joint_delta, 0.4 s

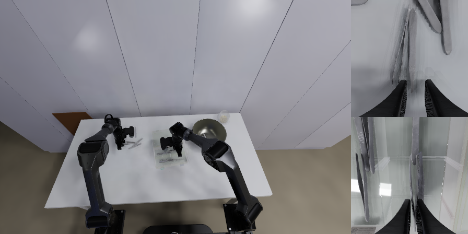R joints 38 132 -103 -3 63 -59, 361 -22 32, 0 0 -100, 99 14 0, 6. L joints 2 129 -91 3 59 81, 422 330 24, -3 7 -100, -99 -15 2, 18. Camera -85 -7 913, 62 -1 -78, -4 -100 -1

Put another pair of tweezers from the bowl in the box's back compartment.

R498506512500482496494 L501517514503471499501
